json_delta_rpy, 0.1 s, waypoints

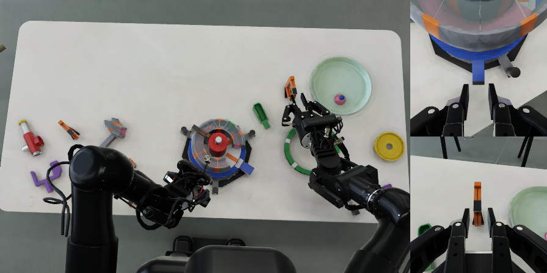R 537 -217 97, 85 19 -50, 21 -98 -1, 28. L 275 69 102, 29 -18 -94, -51 -86 0, 27. Camera 140 29 1358, 21 1 -98, 5 -100 0

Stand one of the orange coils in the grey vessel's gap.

{"right": {"position": {"x": 17.8, "y": 4.9, "z": -12.0}, "rotation": {"roll": -0.1, "pitch": 0.0, "yaw": 0.0}}, "left": {"position": {"x": -0.2, "y": -0.1, "z": 0.0}, "rotation": {"roll": 0.1, "pitch": -0.1, "yaw": 0.3}}}
